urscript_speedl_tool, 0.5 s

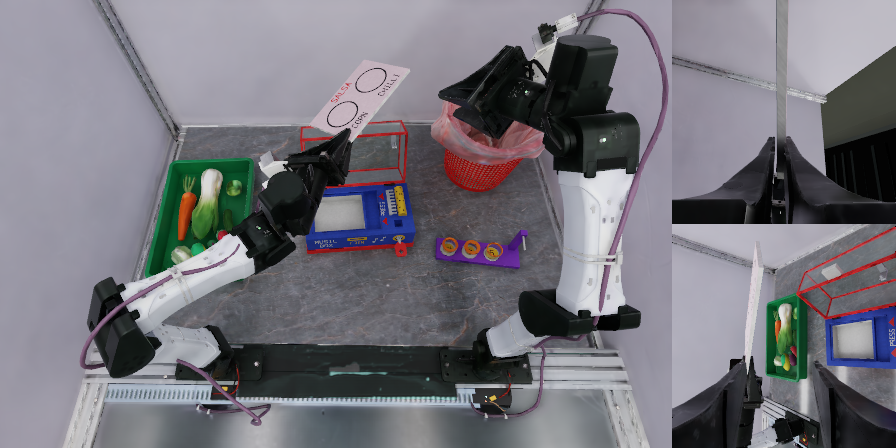R 185 464 493, -50 35 79, 61 79 4, 50. L 0 531 482, 29 -9 95, -40 -92 4, 6. Camera 949, -2 87 49, 100 3 0

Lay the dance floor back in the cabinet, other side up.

speedl(in_tool([-0.020, -0.020, 0.019, 0.08, -0.01, 0.05]), a=5) # right
rq_move(99) # right
speedl(in_tool([-0.040, -0.026, 0.023, -0.11, -0.03, -0.08]), a=5) # left
rq_move(255) # left
